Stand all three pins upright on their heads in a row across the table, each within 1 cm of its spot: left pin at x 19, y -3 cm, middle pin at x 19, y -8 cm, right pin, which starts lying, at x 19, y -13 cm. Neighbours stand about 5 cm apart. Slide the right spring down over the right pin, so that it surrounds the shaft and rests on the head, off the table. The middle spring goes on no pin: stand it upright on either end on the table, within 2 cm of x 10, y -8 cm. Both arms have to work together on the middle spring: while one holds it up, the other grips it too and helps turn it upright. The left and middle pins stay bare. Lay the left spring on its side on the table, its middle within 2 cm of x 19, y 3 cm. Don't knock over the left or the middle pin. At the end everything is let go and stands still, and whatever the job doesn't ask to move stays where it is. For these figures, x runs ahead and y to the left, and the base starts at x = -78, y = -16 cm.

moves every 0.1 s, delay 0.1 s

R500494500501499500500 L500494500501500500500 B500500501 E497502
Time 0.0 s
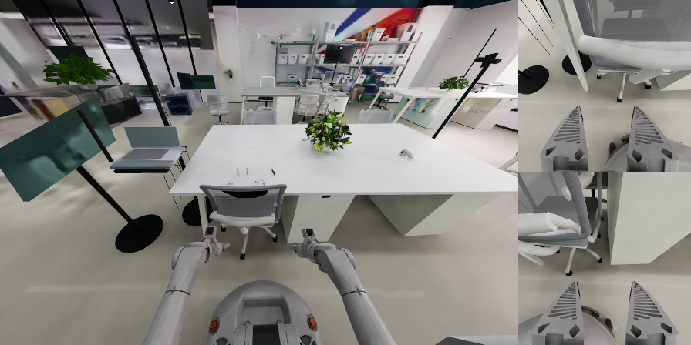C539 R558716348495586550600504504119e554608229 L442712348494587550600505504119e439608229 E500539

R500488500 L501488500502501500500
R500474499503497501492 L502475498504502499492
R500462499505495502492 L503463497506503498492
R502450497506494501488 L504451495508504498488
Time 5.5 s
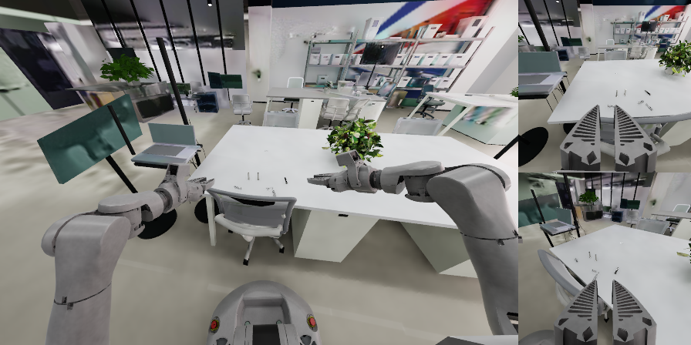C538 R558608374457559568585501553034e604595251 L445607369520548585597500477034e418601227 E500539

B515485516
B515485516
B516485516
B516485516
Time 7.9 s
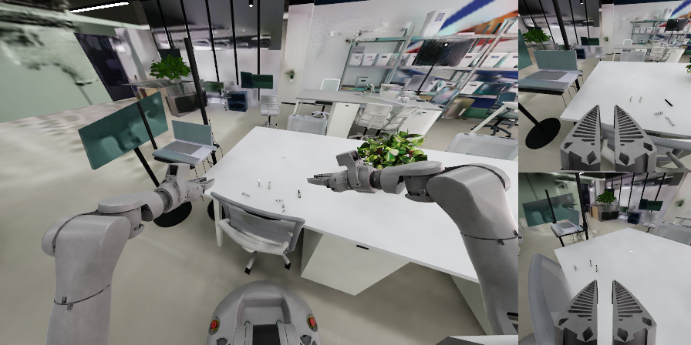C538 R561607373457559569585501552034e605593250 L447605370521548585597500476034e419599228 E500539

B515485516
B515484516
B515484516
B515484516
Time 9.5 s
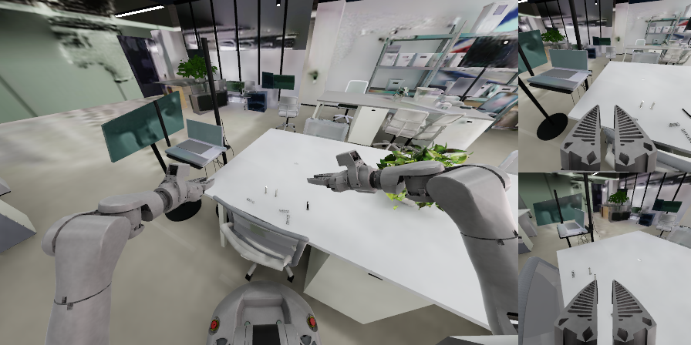C538 R563606376457559568585501553034e609592253 L450604371520548586597500478034e423598229 E500539

B515484516
B514484516
B514484516
B514484516
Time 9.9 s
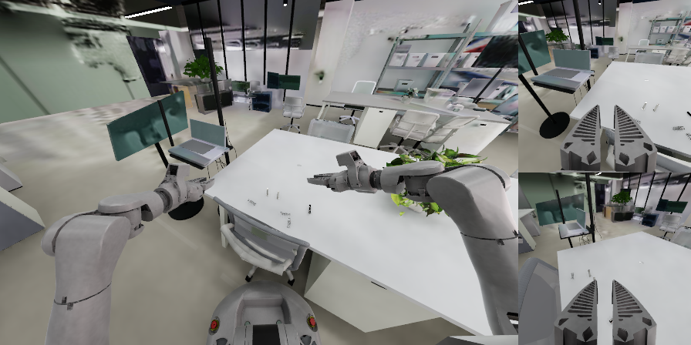C538 R555608376457559569585501552034e600595253 L442607372521548585597500477034e413601231 E500539

B515485516
B515485515
B515485516
B515484516
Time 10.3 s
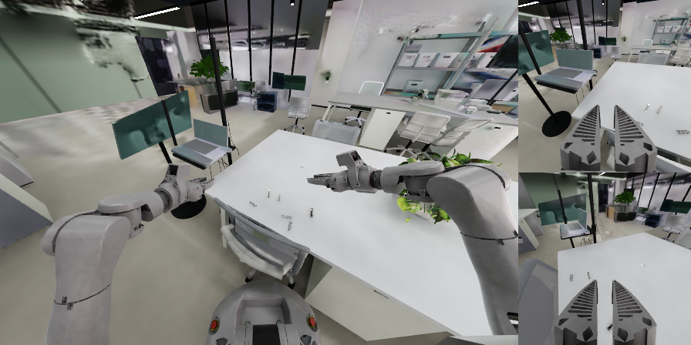C538 R558607376457559568585501553034e604594253 L445606371520548586597500478034e418600229 E500539

B511488511
B507491507
B504494503
hold
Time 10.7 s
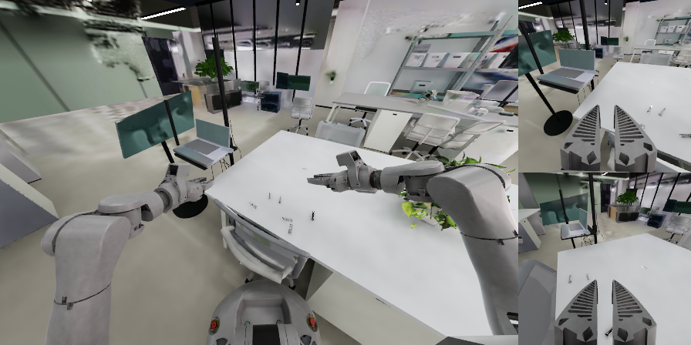C538 R564610374458559569586501552034e608597251 L451609371521548585597500476034e421603230 E500539

hold
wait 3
R496505502500499500500
R491510504499498500500
R480523509497497498500
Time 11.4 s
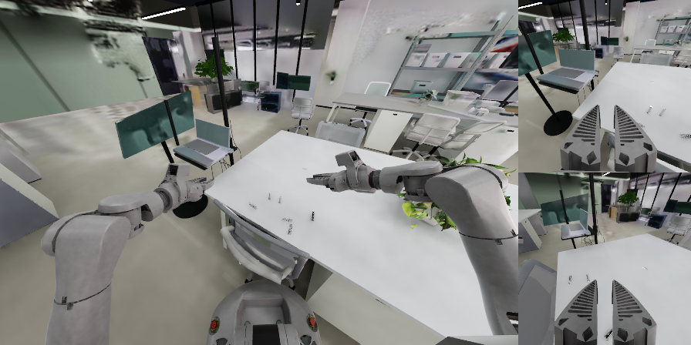C538 R563611375457559568585501553034e608597251 L451609371521548585597500476034e421603230 E500539

R473529515497497497500
R465534521497496496500e500496521
R460540524497495496500e499494527
R462540526497494496500
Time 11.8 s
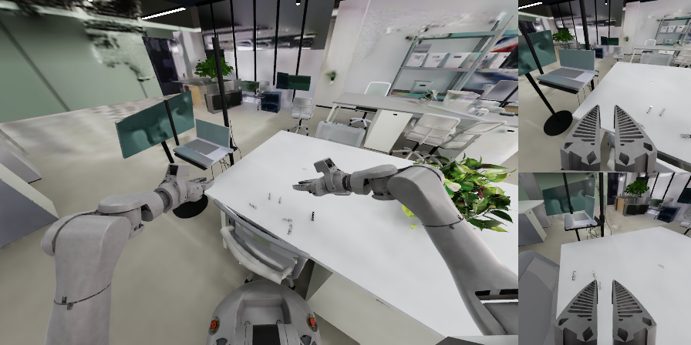C538 R548627379455565561581501558034e606597258 L451609371521548585597500476034e421603230 E500539

R461538528497494497500
R465531526498495498500
R468525523498496498500
R477517517499497499500
